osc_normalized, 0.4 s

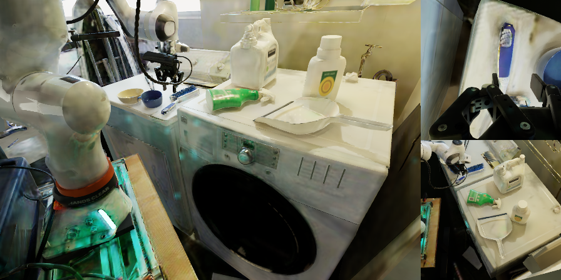R 372 438 103, -12 9 -99, -61 78 15, 48. Camera 100 -475 441, 37 73 -57, 87 -49 -7

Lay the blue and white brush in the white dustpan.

[-0.002, 0.001, -0.003, -0.002, -0.006, -0.005, -0.09]
